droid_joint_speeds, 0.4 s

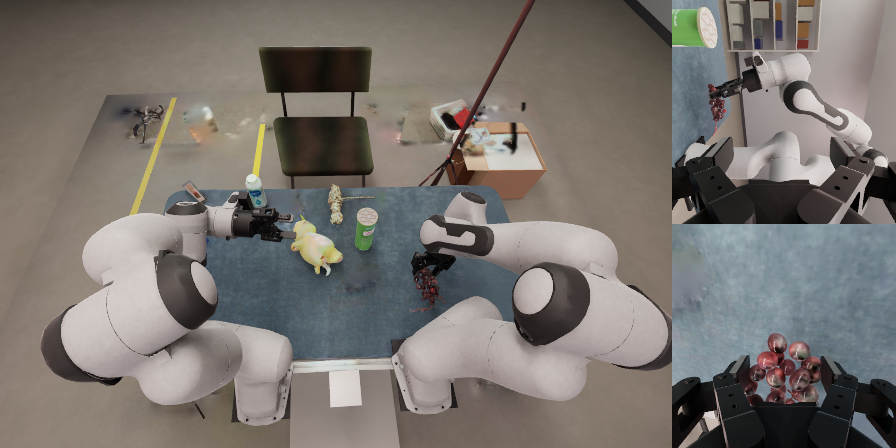R joints 29 -23 -50 -166 -13 131 -54, 252 -292 102, -27 22 -94, 1 -97 -23, 61. L joints -13 -15 37 -153 -61 78 7, 313 125 341, -13 -99 -2, 0 -2 100, 85. Camera -134 31 1109, 51 -3 -86, -5 -100 0

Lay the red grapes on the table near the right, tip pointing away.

[-0.04, 0.36, 0.02, -0.08, -0.25, 0.42, 0.15, 0.75, 0.00, 0.00, 0.00, 0.00, 0.00, 0.00, 0.00, 0.00]
